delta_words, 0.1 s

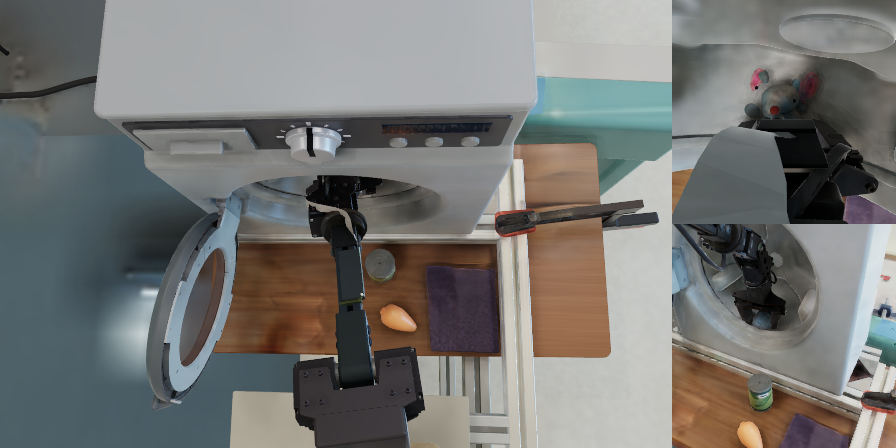R -71 810 226, -4 98 21, 99 2 14, 47. Camera 927, -10 97 21, 99 10 0

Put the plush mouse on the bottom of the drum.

R up 13 near 3 tipaway 2 open 1
